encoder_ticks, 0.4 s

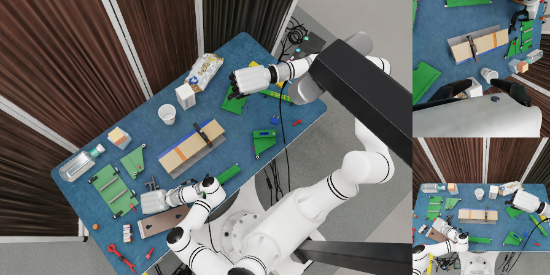R joints 59 -57 -9 -68 -110 87 29, 424 -150 333, 14 48 -87, 21 84 49, 28, tips -10 75 129, -8 126 135, -15 88 81, -33 87 76, -52 92 73. L joints -53 -122 -44 -71 0 108 46, 401 266 26, 31 -14 -94, 41 91 0, 45, tips -7 66 139, -6 131 146, 6 89 89, 23 90 84, 42 97 82. Camera 139 207 1201, 26 -21 -94, -64 -77 0
2725,1394,1944,1277,798,3038,2377,28,-10,75,129,-8,126,135,-15,88,81,-33,87,76,-52,92,73,1441,660,1546,1242,2049,3279,2570,45,-7,66,139,-6,131,146,6,89,89,23,90,84,42,97,82

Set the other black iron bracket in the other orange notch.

2725,1394,1944,1277,798,3038,2377,35,-10,76,129,-8,125,135,-15,88,81,-33,87,76,-52,92,73,1434,656,1547,1263,2048,3266,2567,41,-7,66,139,-6,131,146,6,89,89,23,90,84,42,97,82
